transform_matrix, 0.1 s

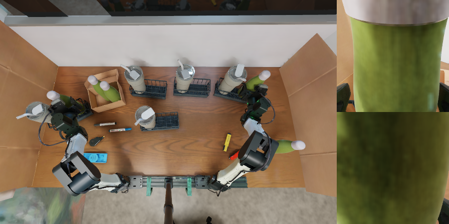R 535 -487 155, 96 -19 -21, -20 -98 -3, 83. L 424 561 202, 83 52 -22, 54 -84 1, 83. Camera 149 2 981, 27 0 -96, 0 -100 0
right matrix: 0.197 -0.204 0.959 0.535 -0.076 -0.978 -0.192 -0.487 0.977 -0.035 -0.208 0.155; gripper: 0.083
left matrix: 0.180 0.535 0.825 0.424 0.120 -0.845 0.522 0.561 0.976 0.005 -0.216 0.202; gripper: 0.083

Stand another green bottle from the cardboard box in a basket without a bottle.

right matrix: 0.151 -0.211 0.966 0.528 -0.052 -0.977 -0.205 -0.488 0.987 -0.020 -0.159 0.180; gripper: 0.085
left matrix: 0.187 0.534 0.825 0.417 0.114 -0.846 0.521 0.556 0.976 -0.004 -0.219 0.204
